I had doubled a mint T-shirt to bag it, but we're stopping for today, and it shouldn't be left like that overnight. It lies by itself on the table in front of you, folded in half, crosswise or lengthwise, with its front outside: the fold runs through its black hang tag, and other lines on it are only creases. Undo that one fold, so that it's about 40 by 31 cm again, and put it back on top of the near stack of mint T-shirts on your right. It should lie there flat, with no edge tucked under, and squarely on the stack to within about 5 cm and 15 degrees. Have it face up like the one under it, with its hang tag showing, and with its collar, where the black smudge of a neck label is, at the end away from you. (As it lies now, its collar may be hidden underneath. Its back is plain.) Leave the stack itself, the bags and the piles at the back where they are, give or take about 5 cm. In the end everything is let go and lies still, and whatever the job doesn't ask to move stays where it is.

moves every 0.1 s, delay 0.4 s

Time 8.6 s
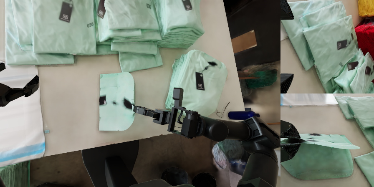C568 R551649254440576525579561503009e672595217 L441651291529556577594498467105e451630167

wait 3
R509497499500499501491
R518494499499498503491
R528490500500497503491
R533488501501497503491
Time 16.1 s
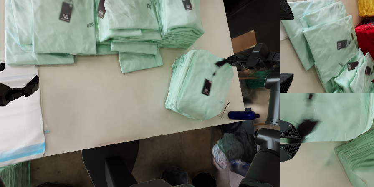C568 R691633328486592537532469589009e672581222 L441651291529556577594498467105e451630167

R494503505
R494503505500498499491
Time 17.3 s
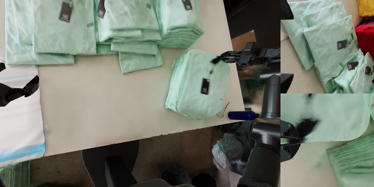C568 R684636332483592536522468592009e667581228 L441651291529556577594498467105e451630167

R501501500500500500508
hold
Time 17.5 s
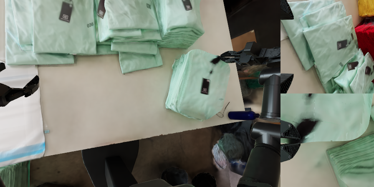C568 R684636332484592536522468592012e667581228 L441651291529556577594498467105e451630167

hold
hold
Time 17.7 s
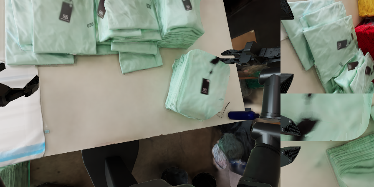C568 R684636332484592536522468592029e667581228 L441651291529556577594498467105e451630167

hold
R499493498500500500509
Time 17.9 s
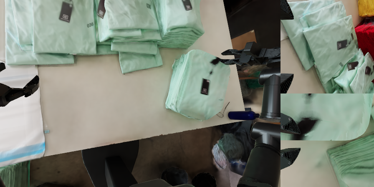C568 R684636332484592536522468592031e667581228 L441651291529556577594498467105e451630167

R498486496500500500509
R497472488501500500506
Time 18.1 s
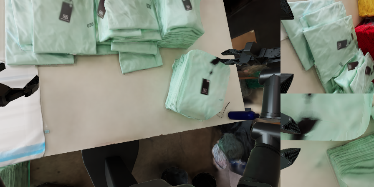C568 R684636332484592536522468592031e667581228 L441651291529556577594498467105e451630167

R495461481
R494458474
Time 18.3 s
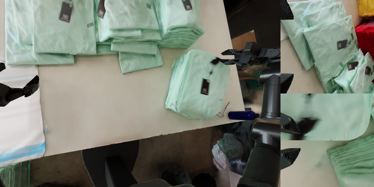C568 R684636332484592536522468592033e668581227 L441651291529556577594498467105e451630167

R491461470
R495477481
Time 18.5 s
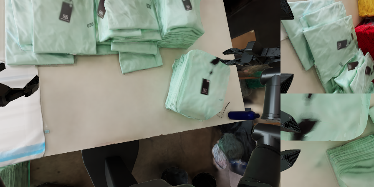C568 R683631330484592536522468592038e671580224 L441651291529556577594498467105e451630167

R498493494
hold
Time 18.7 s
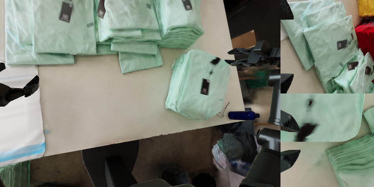C568 R682622325484592537522467592038e675578218 L441651291529556577594498467105e451630167

hold
hold
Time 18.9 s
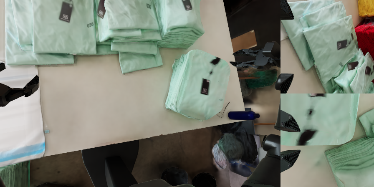C568 R681616321484592537522466592038e678577214 L441651291529556577594498467105e451630167

hold
hold
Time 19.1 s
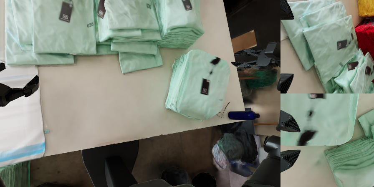C568 R680616321484592537521467592038e678577214 L441651291529556577594498467105e451630167

hold
hold
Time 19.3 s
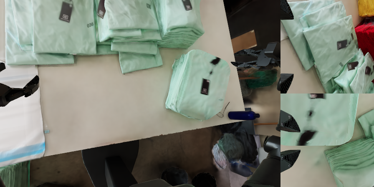C568 R680616321484592537521467592038e678577214 L441651291529556577594498467105e451630167

hold
hold
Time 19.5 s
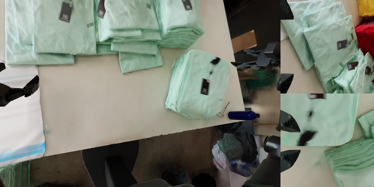C568 R680616320484592537522467592038e678577214 L441651291529556577594498467105e451630167

hold
hold
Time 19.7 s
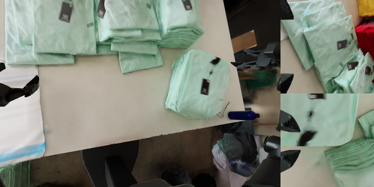C568 R680616320484592537522467592038e678577214 L441651291529556577594498467105e451630167

hold
hold
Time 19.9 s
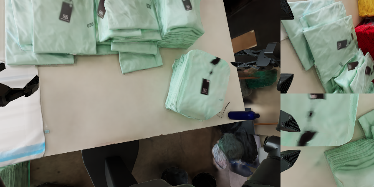C568 R680616320484592537522467592038e678577214 L441651291529556577594498467105e451630167

hold
hold
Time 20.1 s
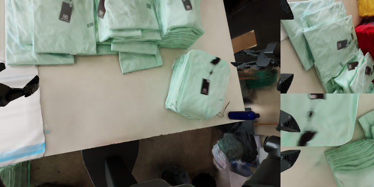C568 R680616320484592537522467592038e678577214 L441651291529556577594498467105e451630167

hold
hold
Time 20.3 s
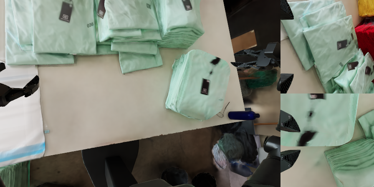C568 R680616320484592537522467592038e678577214 L441651291529556577594498467105e451630167

done
